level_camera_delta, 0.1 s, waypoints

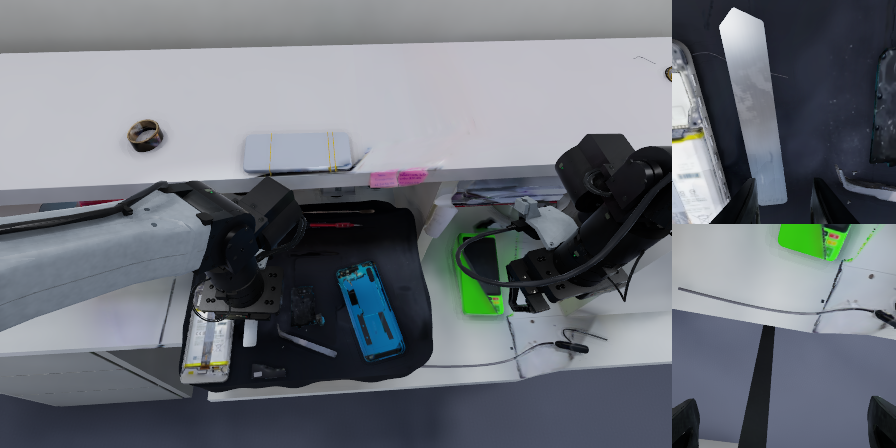R 301 468 201, 0 100 -1, 96 0 27, 82. L -110 530 197, 1 100 1, 100 -1 -3, 27. Camera 570, 2 83 56, 100 -3 0

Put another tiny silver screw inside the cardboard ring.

R500500500501500499499 L543485477507524494493
